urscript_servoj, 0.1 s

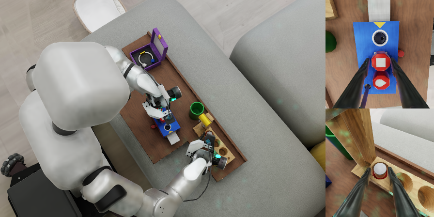R joints -34 -36 34 23 38 21 13, 361 -169 95, 70 52 -49, 59 -81 0, 29. L joints -73 15 -85 17 -59 -28 56, 260 -26 101, -4 -35 -94, -100 7 1, 37. Camera 101 -280 1145, 16 26 -95, 85 -53 0
servoj([-0.5947, -0.6356, 0.5917, 0.4060, 0.6668, 0.3738, 0.2189]) # right
rq_move(74) # right
servoj([-1.2657, 0.2554, -1.4763, 0.3029, -1.0363, -0.4879, 0.9734]) # left
rq_move(25) # left

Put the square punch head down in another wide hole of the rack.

servoj([-0.5949, -0.6356, 0.5920, 0.4071, 0.6663, 0.3749, 0.2176]) # right
rq_move(69) # right
rq_move(24) # left
